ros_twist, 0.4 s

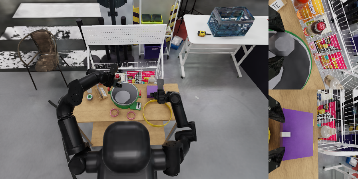R 571 -239 193, 61 -1 -79, -1 -100 1, 57. L 619 91 254, 44 -17 -88, -38 -93 0, 52. Camera -147 -31 1361, 54 -1 -84, -2 -100 1

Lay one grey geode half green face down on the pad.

right_twist: {linear: {x: 0.000, y: 0.000, z: 0.000}, angular: {x: 0.00, y: 0.00, z: 0.00}}
right_gripper: {position: 0.057}
left_twist: {linear: {x: 0.040, y: -0.075, z: -0.039}, angular: {x: 0.00, y: -0.01, z: 0.07}}
left_gripper: {position: 0.041}
